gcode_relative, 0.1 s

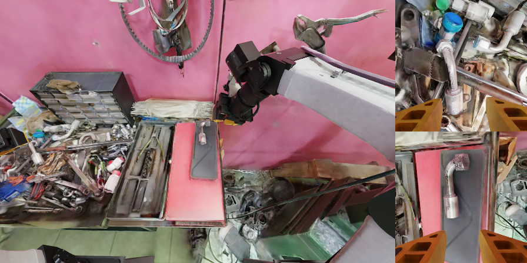R 391 -71 184, 26 34 -90, 2 -94 -35, 29. L 310 571 151, 50 8 -86, 47 -86 19, 38. Camera 57 1 557, 61 1 -79, 1 -100 -1

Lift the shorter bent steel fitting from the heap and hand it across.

T1 G91 G1 X0.0 Y0.0 Z0.0 A0.0 B0.0 C0.0 S29.2
T2 G91 G1 X3.3 Y4.1 Z-5.2 A0.1 B0.0 C0.5 S21.8
